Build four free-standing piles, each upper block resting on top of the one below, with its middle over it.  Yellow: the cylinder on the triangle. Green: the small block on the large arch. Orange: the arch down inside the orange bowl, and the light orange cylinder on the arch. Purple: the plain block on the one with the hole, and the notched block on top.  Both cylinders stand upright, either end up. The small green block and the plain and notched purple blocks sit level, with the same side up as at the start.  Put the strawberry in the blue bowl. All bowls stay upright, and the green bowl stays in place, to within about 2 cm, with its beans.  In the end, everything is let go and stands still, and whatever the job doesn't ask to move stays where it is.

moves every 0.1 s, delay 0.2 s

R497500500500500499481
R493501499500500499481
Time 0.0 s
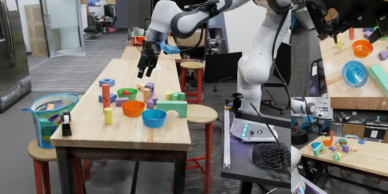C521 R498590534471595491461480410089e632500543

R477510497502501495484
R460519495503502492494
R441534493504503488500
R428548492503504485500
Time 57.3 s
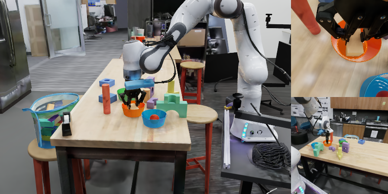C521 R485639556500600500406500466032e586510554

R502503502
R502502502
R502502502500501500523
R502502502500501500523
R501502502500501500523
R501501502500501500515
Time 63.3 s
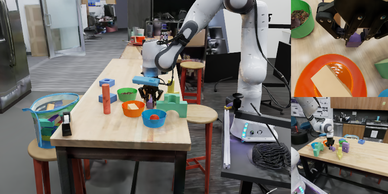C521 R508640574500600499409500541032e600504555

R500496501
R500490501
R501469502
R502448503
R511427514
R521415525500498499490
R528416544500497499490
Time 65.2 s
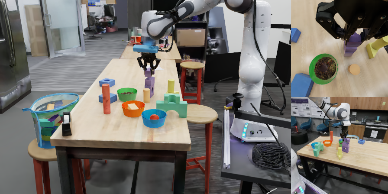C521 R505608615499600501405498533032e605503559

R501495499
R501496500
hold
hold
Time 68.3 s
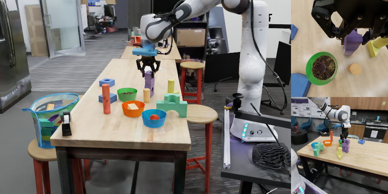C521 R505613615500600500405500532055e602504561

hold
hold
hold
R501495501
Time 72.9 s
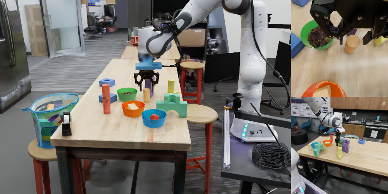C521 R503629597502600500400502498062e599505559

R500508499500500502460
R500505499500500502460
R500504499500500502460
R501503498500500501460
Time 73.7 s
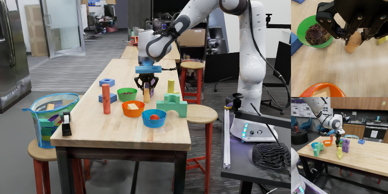C521 R503632597501600500400501498032e597505559

R501502498
hold
hold
hold
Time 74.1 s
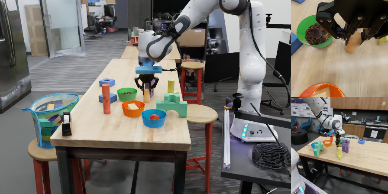C521 R503632597501600500400501498032e597505559

hold
hold
hold
hold
R501496499
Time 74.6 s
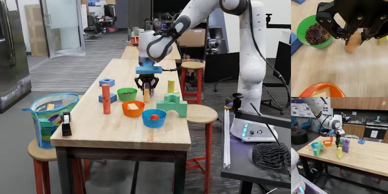C521 R503632597500600500400500498032e597505559

R501491499
R500474497
R499457495499498500490
R494446481499493499490
R488441469500488499490
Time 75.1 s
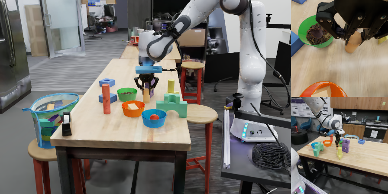C521 R502630595499600500400499497032e599505558

R479453451500482499490
R474469437500477499490
R471483431500474498490
R469491429500473497490
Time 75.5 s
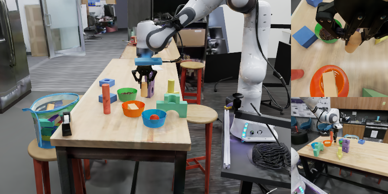C521 R497617583498600499402498482032e603503555

R470493439501475497490
R470495448501477497490
R476499469501484497490
R482503485502489497490
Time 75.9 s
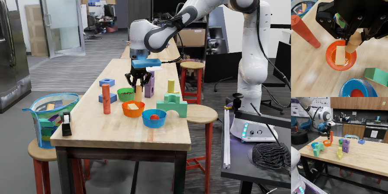C521 R490616559498600498410497457032e601503552

R488502500502494497490
R491499507502497497490
R492496509503499498490
R493494509503499498490
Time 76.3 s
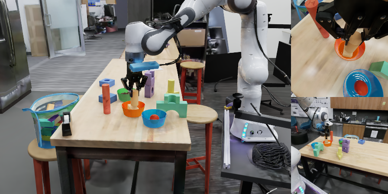C521 R487618553499600497414498449032e598504551

R494493509503499498490
R494494509503499498490
R495495508
R497497507
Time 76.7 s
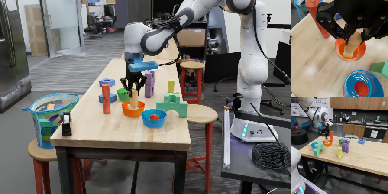C521 R486617554499600498414499448032e597505551

R498499505
hold
hold
R501500498
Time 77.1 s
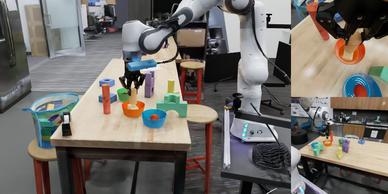C521 R485616556501600500415500448032e596505551

R502500498
R502500499
R502500500
R502500500
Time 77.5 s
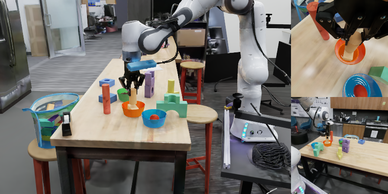C521 R485617556501600500415501448032e595505551

hold
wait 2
R501504500
R501508501
R501511502
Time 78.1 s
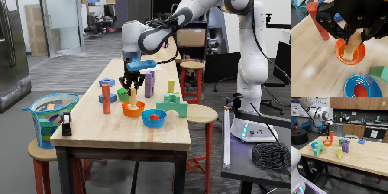C521 R485617556501600500414501448032e595505551

R499513502
R497512502
R495511501
R495509501
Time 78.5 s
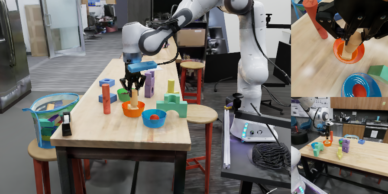C521 R487619556503600500414502448032e595506552

R494507501
R495506501
R495505501
R495505501
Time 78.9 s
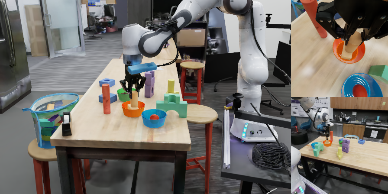C521 R487620556503600500414502448032e594506552

R495504501
R494504501500500503524
R496504501500500502524
R497503501500500501524
R499501501500500501516
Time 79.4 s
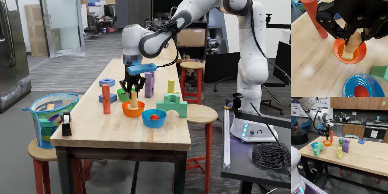C521 R486621556501600500414501448040e594506552

R499500500500500501506
hold
hold
hold
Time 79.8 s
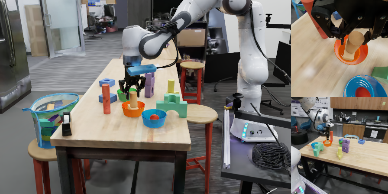C521 R485622556500600500414500448056e594506552

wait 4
R501495500
R501491500
R501475500500500500533
R501459500500500499533
R502446500500500499530
R503438499499500498520
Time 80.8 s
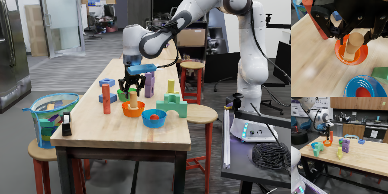C521 R485619556499600500414499448069e596505552

R504449499499500498510
R504464498
R503481497498500498500
R503492497498500497500
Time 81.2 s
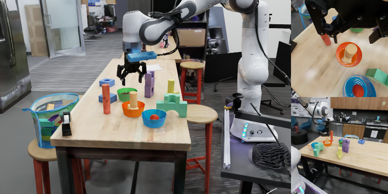C521 R485603557498600501414499449089e600503551

R502497496498500497500
R502498496498500497500
R502498496498500497500
R502498496498500497500
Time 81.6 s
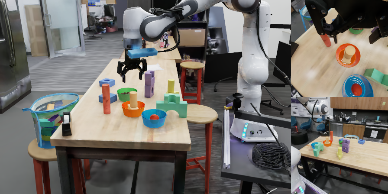C521 R485602557498600502414499449089e602503550

R500497496498500498500
R498498496
R498500497
R498501498
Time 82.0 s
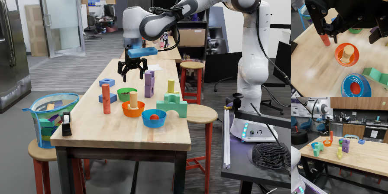C521 R486601557500600501414500449089e602503550

R498502499
R499502500
hold
hold
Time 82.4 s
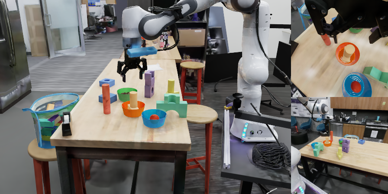C521 R485601556500600500414500449089e601503550

hold
hold
hold
hold
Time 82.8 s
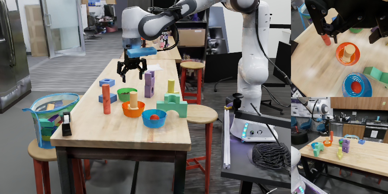C521 R485601556500600500414500449089e601503551

hold
hold
hold
hold
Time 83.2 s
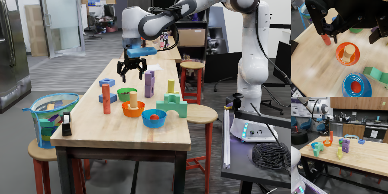C521 R485601556500600500414500449089e601503551

hold
hold
hold
hold
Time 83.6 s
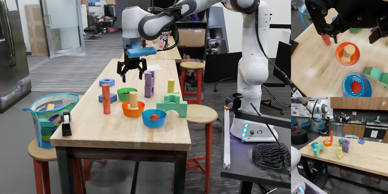C521 R485601556500600500414500449089e601503551

hold
hold
hold
hold
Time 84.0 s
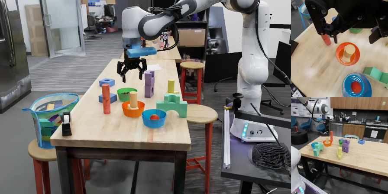C521 R485601556500600500414500449089e601503551

done
